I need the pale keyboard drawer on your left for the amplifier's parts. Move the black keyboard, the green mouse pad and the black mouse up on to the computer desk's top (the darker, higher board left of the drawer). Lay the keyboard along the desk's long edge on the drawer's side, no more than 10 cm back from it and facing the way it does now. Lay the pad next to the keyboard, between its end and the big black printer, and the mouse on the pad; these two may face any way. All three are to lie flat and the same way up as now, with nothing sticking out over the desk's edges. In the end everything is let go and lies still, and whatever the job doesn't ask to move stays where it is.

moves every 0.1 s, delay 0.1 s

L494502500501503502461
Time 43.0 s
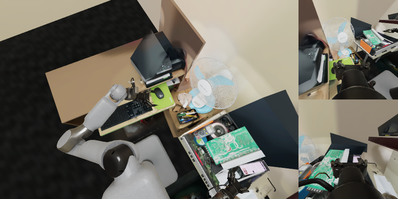C574 R644724203580524555557498418088e506721118 L517728318581558503505498400088e399685244

L487504499503505504462
L472509500507510510472
L460514499509515514491
L453515501510518516500
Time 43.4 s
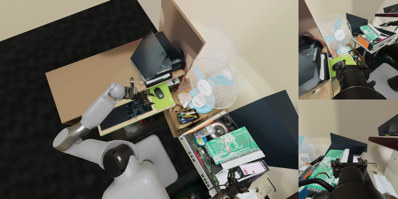C574 R644724203580524555557498418088e506721118 L507731317574567497490506401050e396678247

L451516500510518517500
L451516500511518517500
L451516499510518517500
L451515499510518517500e490460509
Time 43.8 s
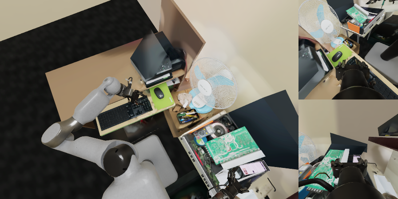C574 R644724203580524555557498418088e506721118 L488738316554584491462515409050e392665251

L452515499510518517500e491459507
L451515498510519517500
L452515497510519517500
L452514497510519516500
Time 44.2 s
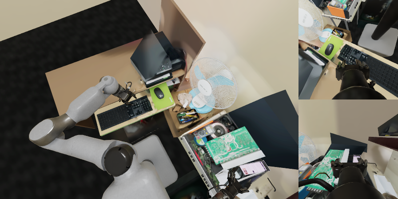C574 R644724203580524555557498418088e506721118 L468745316530595494435515425050e389652253

L454514496510519516500e496471494
L453514497510518516500e496472493
L453514495509518516500
L460513494508515514500
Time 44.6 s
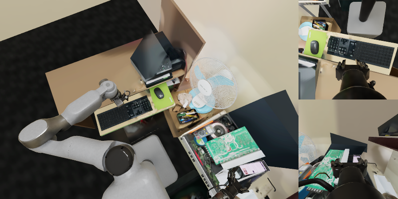C574 R644724203580524555557498418088e506721118 L448750317507600505415508448050e388643250

L467512493506513512500
L479508494504509508500
L486505495502506505500
L494502497500503502500
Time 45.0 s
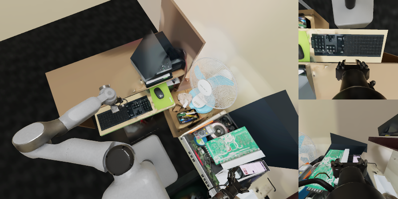C574 R644724203580524555557498418088e506721118 L438753316495599512408500460050e387639247

L498501497
hold
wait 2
L504501502
L510501506
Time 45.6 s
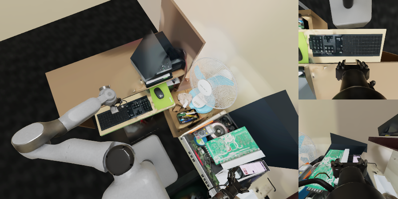C574 R644724203580524555557498418088e506721118 L438753315494599511408499461050e387639248

L514504510
L515507512
L509513510
L503518507
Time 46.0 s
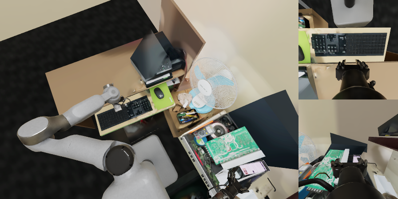C574 R644724203580524555557498418088e506721118 L443756319495599511408499461050e388641254

L498517504
L498513503
L499506502
L500502501
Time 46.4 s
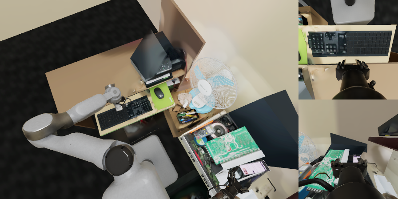C574 R644724203580524555557498418088e506721118 L443761320495599511408499461050e389643257

hold
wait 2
L501502501
L501505501
L500505500
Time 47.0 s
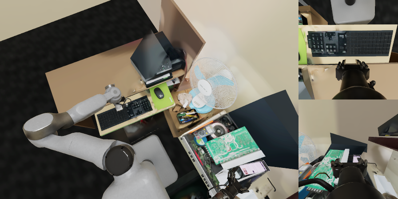C574 R644724203580524555557498418088e506721118 L443762321495599511408499461050e389644257

L500504500
L500504500
L500504501
L499504500
